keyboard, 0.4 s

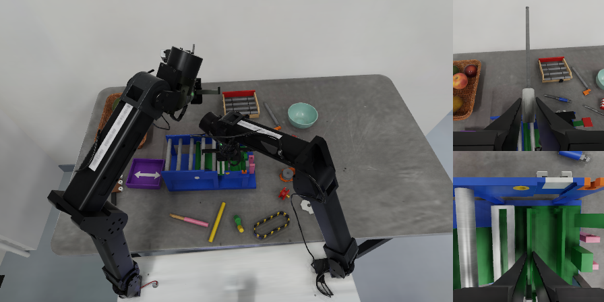R -2 770 498, 1 97 26, 100 -2 3, 5. L -107 477 525, 2 61 79, 100 0 -2, 14. Camera 865, -1 82 57, 100 1 0

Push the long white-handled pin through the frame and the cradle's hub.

R> x5 L> d5 r2 s10 l1 x14
